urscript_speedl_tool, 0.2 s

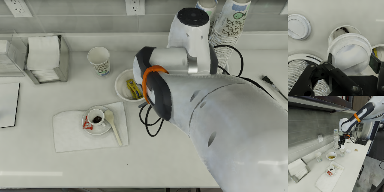R 89 725 389, -3 100 1, -100 -3 -2, 74. Camera 893, -1 89 45, 100 1 0

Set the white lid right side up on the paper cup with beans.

speedl(in_tool([0.000, 0.002, -0.001, 0.00, 0.00, -0.01]), a=5)
rq_move(158)
